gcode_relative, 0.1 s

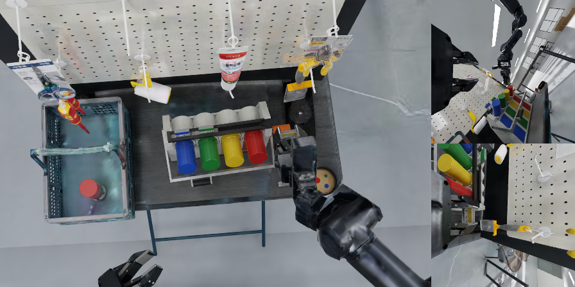R 605 -172 254, 86 9 -51, 10 -99 0, 34. L 328 145 262, 56 -78 26, 78 41 -46, 35. Camera 280 4 1603, 22 -1 -97, -4 -100 0

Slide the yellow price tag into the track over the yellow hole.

T1 G91 G1 X5.3 Y1.9 Z1.2 A-0.1 B0.1 C0.0 S0.0
T2 G91 G1 X0.0 Y0.0 Z0.0 A0.0 B0.0 C0.0 S35.8
